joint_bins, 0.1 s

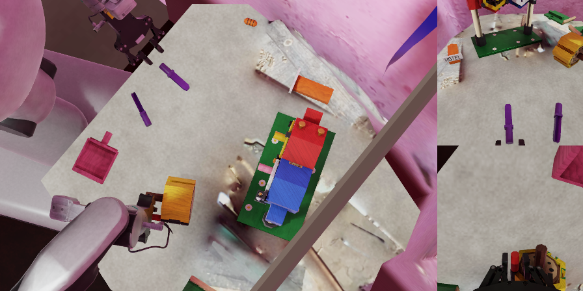R joints 67 59 -91 -119 -36 -30 63, 306 -152 49, 8 16 -98, -13 98 15, 21. L joints 66 10 0 -137 8 16 -16, 207 161 48, 72 -32 -62, -43 -90 -3, 26. Camera 459 -202 1343, -5 17 -98, 96 29 0

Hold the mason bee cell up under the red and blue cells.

129 126 128 122 127 136 135 80 128 128 128 128 128 128 128 97
